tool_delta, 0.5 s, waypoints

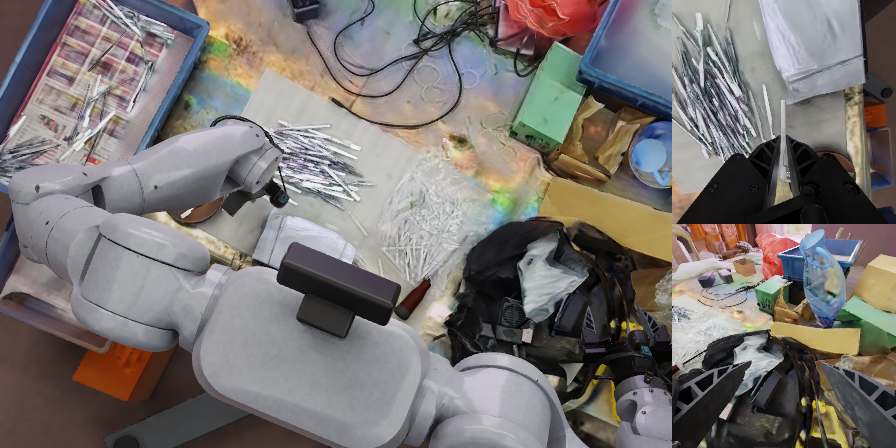R 452 1468 87, 0 61 79, 100 -1 1, 78. L -144 1578 314, 0 100 0, -61 0 -79, 6. Camera 1641, 0 99 16, 100 0 0

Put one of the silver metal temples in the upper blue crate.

L331551437496497487496
